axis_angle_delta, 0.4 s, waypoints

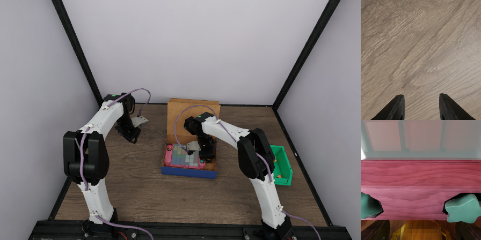R 333 -96 48, -2 -28 -96, 100 -6 0, 54. L 363 273 128, 4 -5 -100, -62 -78 1, 28. Camera -130 48 804, 68 0 -73, 2 -100 1

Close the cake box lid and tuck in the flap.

right position: -0.1 0.0 1.7; rotation: -0.61 0.79 0.00 0.1; gripper: 6.0
left position: 0.0 0.0 0.0; rotation: 0.89 0.15 0.44 0.1; gripper: 2.8
